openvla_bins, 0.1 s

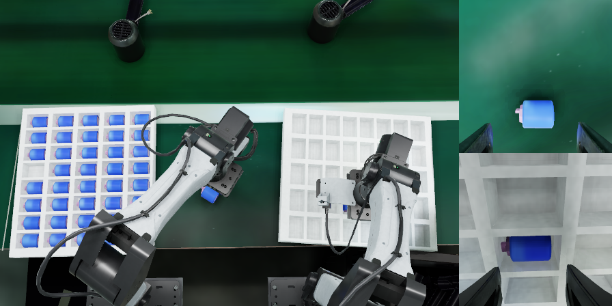R 280 106 1003, 1 24 97, 5 -97 24, 48. L -33 52 997, 1 24 97, 86 50 -13, 61. Camera 1060, 0 -26 -97

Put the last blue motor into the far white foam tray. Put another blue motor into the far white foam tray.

128 128 128 128 128 128 123 127 131 128 128 128 128 157
